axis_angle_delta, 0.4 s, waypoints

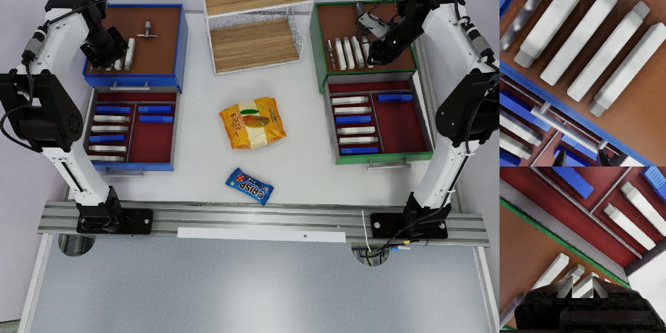R 443 -310 169, 21 18 -96, -69 73 -1, 23. L 424 417 174, 26 11 -96, 61 -79 8, 22. Camera -162 28 898, 35 1 -94, 1 -100 0

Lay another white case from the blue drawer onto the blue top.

right position: -4.5 1.3 -1.0; rotation: 0.02 -0.06 1.00 31.4; gripper: 2.2
left position: -6.6 2.4 -4.8; rotation: 0.06 -0.02 1.00 30.6; gripper: 2.2
